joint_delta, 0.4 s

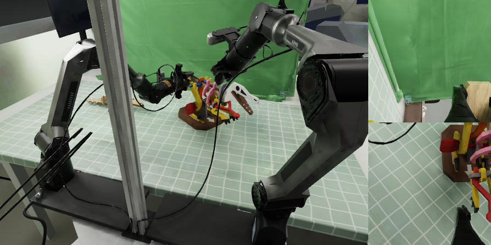R joints 23 71 -70 16 60 -34, 273 -123 270, 41 43 -80, 79 -61 8, 31. L joints -28 120 -64 -5 -53 -86, 516 47 164, 93 -38 1, -3 -4 100, 24. Camera -390 -207 531, 81 25 -54, 29 -96 0

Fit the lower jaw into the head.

R299524529730492214499 L500500500500500500476
